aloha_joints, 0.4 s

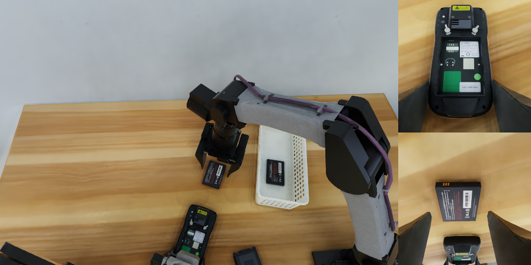R joints 45 127 101 -65 0 68, 264 -17 32, -2 -1 -100, -39 -92 2, 68. L joints -115 100 33 -26 -73 -94, 47 74 19, 87 -39 -30, -41 -91 2, 72. Camera -52 85 725, 52 -8 -85, -8 -100 4
[-2.005, 1.745, 0.580, -0.451, -1.268, -1.640, 0.82, 0.790, 2.223, 1.765, -1.132, -0.004, 1.189, 0.78]

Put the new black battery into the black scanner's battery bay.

[-1.998, 1.744, 0.569, -0.466, -1.251, -1.648, 0.35, 0.796, 2.229, 1.732, -1.093, -0.006, 1.196, 0.80]
